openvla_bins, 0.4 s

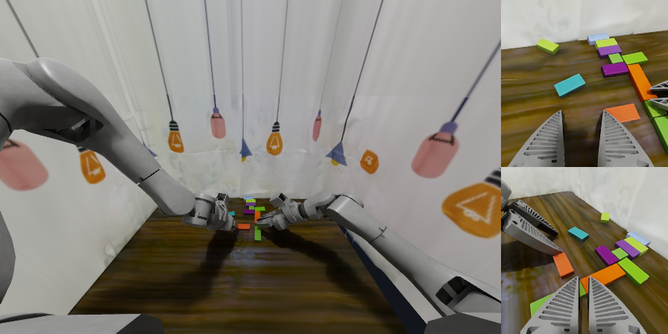R 40 265 697, -66 41 63, 49 -40 77, 14. L -102 277 695, 12 48 87, 98 9 -18, 65. Base. Camera 584, 0 -89 -46

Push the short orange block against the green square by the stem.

128 128 128 128 128 128 35 136 127 129 129 128 128 140 128 128 128
